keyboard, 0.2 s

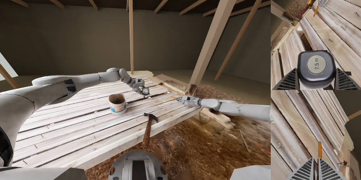R 473 505 703, -27 46 84, 35 -77 53, 6. L 87 386 681, 57 67 48, -8 62 -78, 75. Base. Camera 663, 0 48 88, 100 0 0

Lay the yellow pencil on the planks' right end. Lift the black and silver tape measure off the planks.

R> a1 f11 x6 L> d27 f2 s9 e5 x40
